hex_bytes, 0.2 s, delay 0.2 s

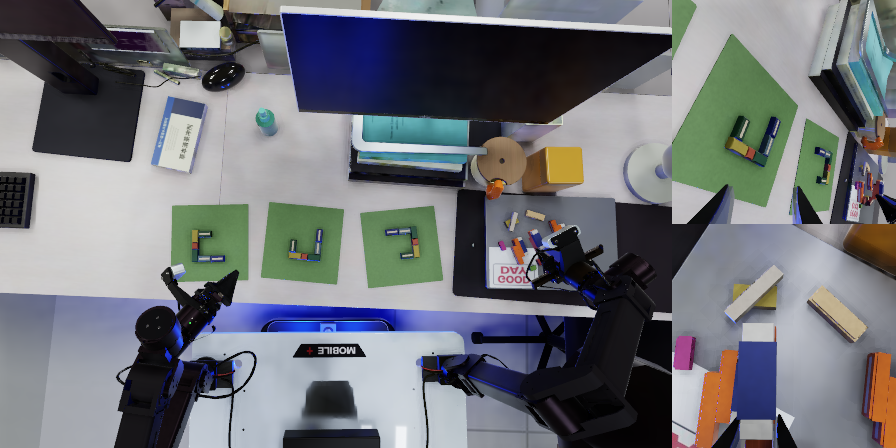R 515 880 21, -21 84 50, 89 -6 46, 14. L -196 792 -37, 50 53 69, 52 -82 24, 29. Camera 958, 3 100 9, 100 -3 0

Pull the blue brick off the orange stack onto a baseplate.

9DB5FB85382F9B8594FFF6AF8FD9A66AD54C630AD6
